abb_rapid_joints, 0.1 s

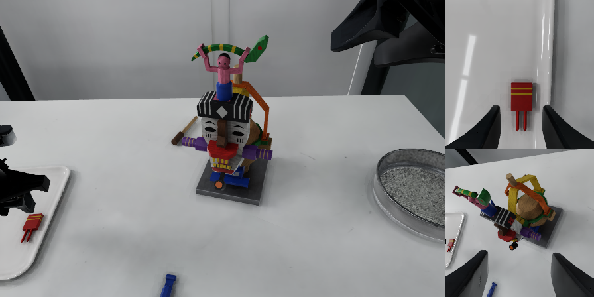R joints 11 66 -75 23 58 4, 295 -164 352, 62 42 -66, 19 -90 -40, 50. L joints 9 95 -51 -6 34 7, 333 335 64, 27 2 -96, 11 -99 1, 35. Camera -2 -21 470, 76 1 -65, 0 -100 -1
T_ROB_R: MoveAbsJ [11.4,66.0,-74.6,22.6,58.2,4.3], vmax, fine, tool0;
T_ROB_R: g_MoveTo 50.0;
T_ROB_L: MoveAbsJ [9.0,95.5,-51.0,-6.2,33.9,7.0], vmax, fine, tool0;
T_ROB_L: g_MoveTo 35.0;

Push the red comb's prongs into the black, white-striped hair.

T_ROB_R: MoveAbsJ [11.4,66.0,-74.6,22.6,58.2,4.5], vmax, fine, tool0;
T_ROB_R: g_MoveTo 50.1;
T_ROB_L: MoveAbsJ [9.1,95.5,-50.7,-6.1,33.9,6.9], vmax, fine, tool0;
T_ROB_L: g_MoveTo 34.5;
